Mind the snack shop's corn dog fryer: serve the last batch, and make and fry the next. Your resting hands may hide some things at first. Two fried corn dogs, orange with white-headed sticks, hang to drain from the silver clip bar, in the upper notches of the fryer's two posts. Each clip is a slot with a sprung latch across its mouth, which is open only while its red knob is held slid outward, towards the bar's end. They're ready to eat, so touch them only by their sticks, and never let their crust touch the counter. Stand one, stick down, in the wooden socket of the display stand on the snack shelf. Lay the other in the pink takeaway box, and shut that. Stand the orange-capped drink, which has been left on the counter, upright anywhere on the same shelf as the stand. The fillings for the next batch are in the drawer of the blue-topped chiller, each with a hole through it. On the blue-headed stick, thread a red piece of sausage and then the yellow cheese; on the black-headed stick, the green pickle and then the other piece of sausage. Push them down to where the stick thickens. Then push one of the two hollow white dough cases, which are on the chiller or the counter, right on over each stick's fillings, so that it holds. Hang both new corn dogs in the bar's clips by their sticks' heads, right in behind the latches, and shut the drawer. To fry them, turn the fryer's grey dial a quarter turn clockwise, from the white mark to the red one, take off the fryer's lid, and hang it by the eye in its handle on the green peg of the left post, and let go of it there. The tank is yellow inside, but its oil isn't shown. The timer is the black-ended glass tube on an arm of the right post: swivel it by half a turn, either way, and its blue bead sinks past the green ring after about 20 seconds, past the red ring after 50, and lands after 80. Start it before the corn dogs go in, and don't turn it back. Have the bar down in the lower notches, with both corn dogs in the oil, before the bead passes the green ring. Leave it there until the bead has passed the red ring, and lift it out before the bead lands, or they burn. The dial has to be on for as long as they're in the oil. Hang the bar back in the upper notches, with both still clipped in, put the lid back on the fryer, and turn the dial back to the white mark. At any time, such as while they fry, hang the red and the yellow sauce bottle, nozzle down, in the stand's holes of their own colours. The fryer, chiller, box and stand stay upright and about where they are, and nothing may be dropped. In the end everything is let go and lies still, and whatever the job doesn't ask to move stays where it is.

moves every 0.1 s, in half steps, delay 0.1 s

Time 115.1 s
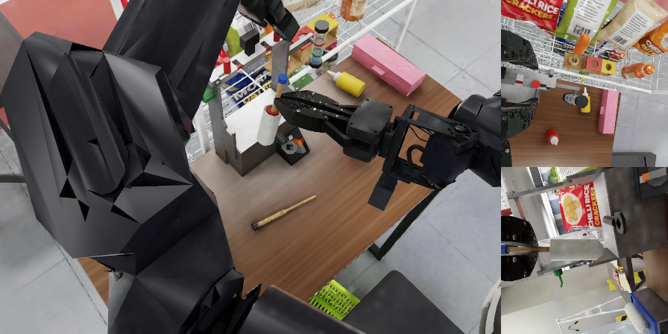C561 R511634359415515551447479418007e638605367 L512622381532586539578500437042e487560276

R498498567520520475493
R493498551508514486493
R496502528505508494493
R497498510
hold
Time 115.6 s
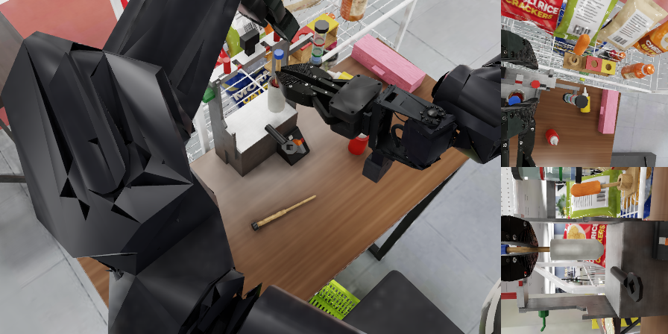C561 R511634372426521564435500424007e633601370 L512622381532586539578500437042e487560276

hold
hold
L500500500500500500460
L500500500500500500460
L500500500500500500466
L500500500500500500485
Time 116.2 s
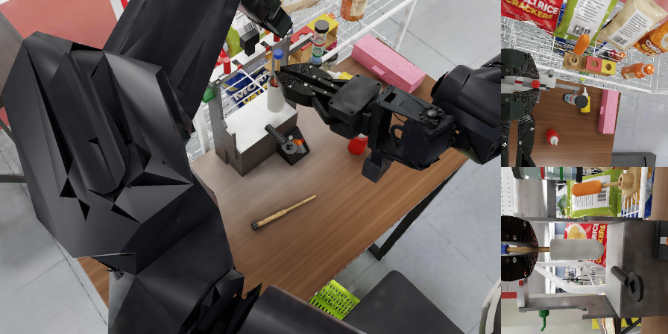C561 R511634372426521564435500424007e633601370 L512622381532586539578500437013e487560276

L498500499500500500489
L498500499500500500489
L500500500500500500489
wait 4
L506500505
L513500510
L516500512
L514500514
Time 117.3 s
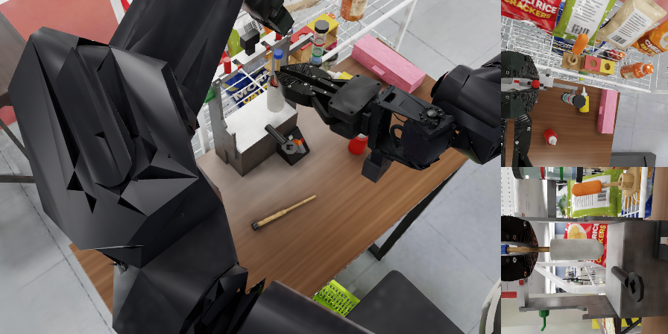C561 R511634372426521564435500424007e633601370 L513622382531586539578500437011e488560277

L509500507
L505500504
hold
hold
R493498509
R488496519502500501493
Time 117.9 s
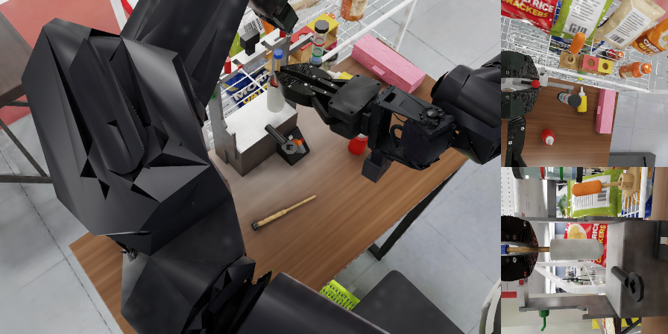C561 R511634372426521564435500424007e633601370 L514622383531587539578500437011e489560278

R486496524503500502493
R486496522
R486496517
R488494516
R489496514
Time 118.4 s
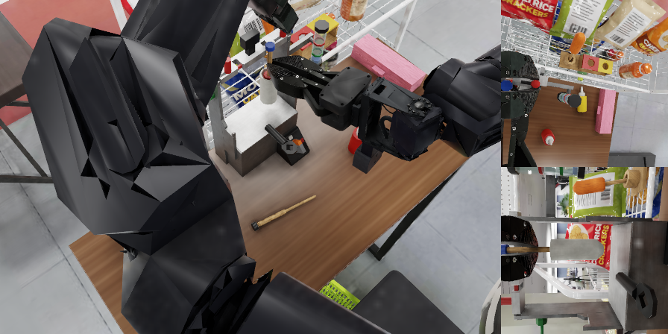C561 R508634376426520564435501424007e632600370 L514622383531587539578500437011e489560278

R489496514
R490498513
R491500511
R495500506 L495500496
R498500503 L492500491
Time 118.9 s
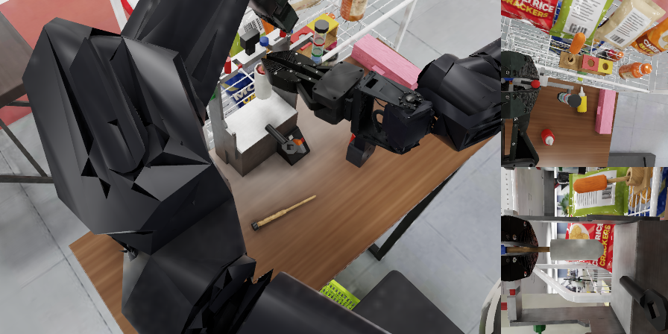C561 R505634379426519564435501424007e630600370 L514622383531587539578500437011e489560278

L487500487
L484500485
L489500491
L494500495
hold
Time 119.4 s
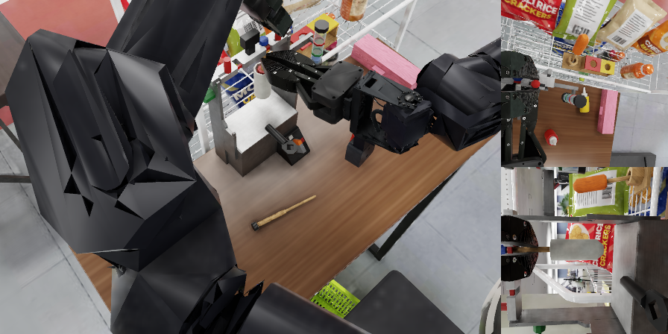C561 R505634379426519564435501424007e630600370 L512622381531586539578500437011e488560276

hold
L497500498
L497500498
hold
R500498500499500502517 L498500499500500500514
R500498500499500502517 L498500499500500500509
R502498501502500501514 L498500499500500500508
R501502498501500498506
R501504498
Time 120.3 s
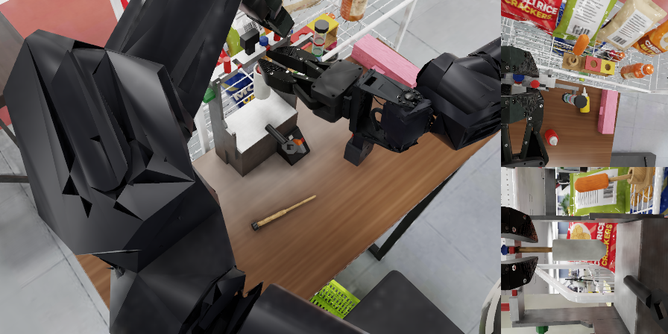C561 R505633379426519564435500424022e630600370 L512622381532586539578500437019e488560276

hold
hold
hold
R516500480 L491476488
R532500462 L484452478
R538510448499496492500 L474440452499494502500
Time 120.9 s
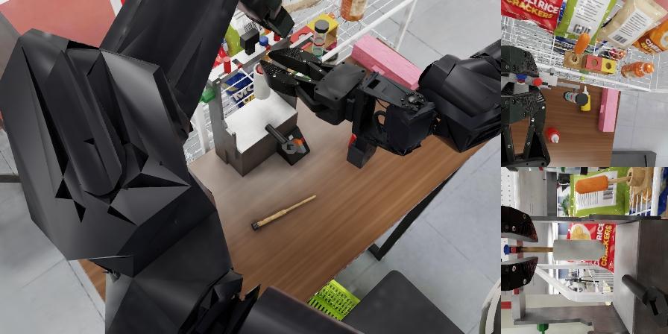C561 R507633377426519564435501424022e631600371 L511619379532587539577500437020e486560274

R535518446498494483500 L473442431499490502500
R519528441497486462500 L459482404496482502500
R504538440496478443500 L445524388496474502500
R493530441499470440500 L442564386493470499500
R489528440498464438500 L444580393493470499500
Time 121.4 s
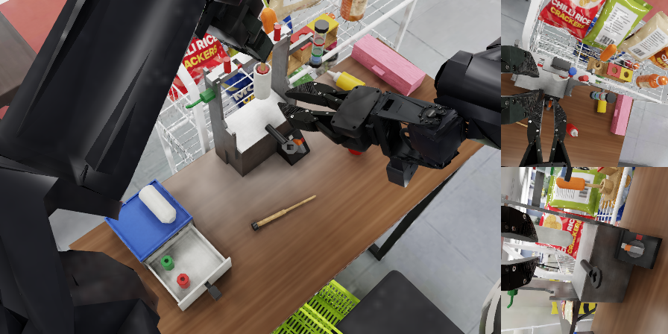C561 R514643362430546554448518417022e628594373 L501615358523588541586500450020e478560257

R489532440497460439500 L448592398493470499500
R486532446495458445500e413450498 L448596401494470498500e485548402
R491546447492456445500e412456489 L449602404494468498500e492532397
R491552447489454446500 L441602403493466499500
R491560450485452450500 L447606402494466498500
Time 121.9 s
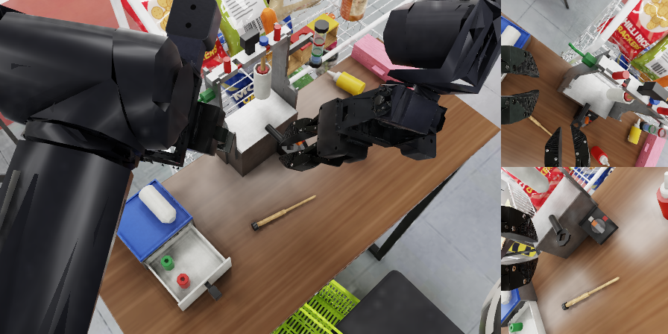C561 R513656344450583524499527404022e607581373 L486637334511590542597500475020e474573234

R494570452484452452500 L449606404496464499500
R498570460485458460500 L447608402496462499500
R497564465486462469500 L449608404496462499500
R502552478489472479500 L452600409497464500500
R501538486492482484500 L460592415498466499500
